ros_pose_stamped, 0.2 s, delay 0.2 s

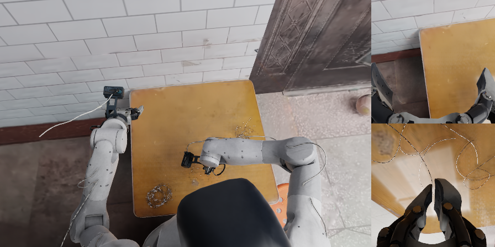R 354 -64 52, 0 0 -100, 93 -37 0, 1. L 560 251 358, 81 -11 -58, -14 -99 0, 126. Camera 45 56 1300, 40 -3 -91, -10 -99 -2
right_pose: {position: {x: 0.3539, y: -0.0645, z: 0.0524}, orientation: {x: 0.829, y: 0.560, z: -0.002, w: 0.002}}
right_gripper: {position: 0.0015}
left_pose: {position: {x: 0.5599, y: 0.2509, z: 0.3578}, orientation: {x: 0.887, y: -0.061, z: 0.456, w: 0.032}}
left_gripper: {position: 0.1261}

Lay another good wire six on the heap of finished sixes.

right_pose: {position: {x: 0.3775, y: -0.0947, z: 0.0525}, orientation: {x: 0.838, y: 0.546, z: 0.001, w: 0.003}}
right_gripper: {position: 0.0000}
left_gripper: {position: 0.1262}
